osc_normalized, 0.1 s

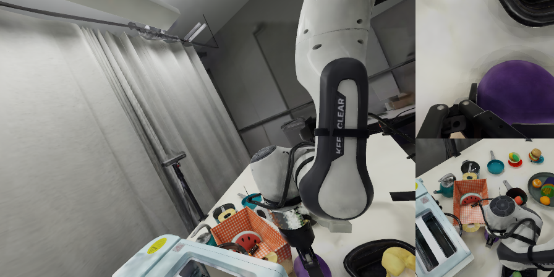R 532 93 17, 3 -1 -100, -46 89 -2, 85. Camera 343 449 469, 66 -75 -6, -69 -58 -44

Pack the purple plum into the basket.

[-0.001, 0.001, 0.003, 0.000, 0.000, 0.000, 0.01]
